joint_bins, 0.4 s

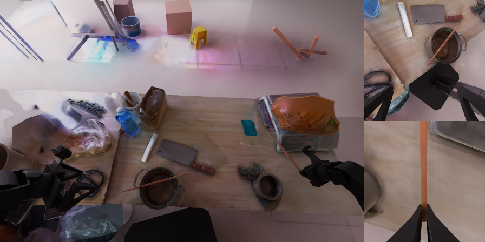R joints -51 107 72 -80 -91 33 58, 332 -651 83, 16 1 -99, 14 -99 2, 6. L joints 99 -56 -75 117 120 19 -75, 475 147 261, 6 -53 -84, -71 -62 34, 92. Torso joints 140. Base. Camera 353 -121 745, 46 -12 -88, -24 -97 1

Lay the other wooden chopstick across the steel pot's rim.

127 128 128 125 128 127 128 0 128 128 128 128 128 128 128 233 128 128 128 128
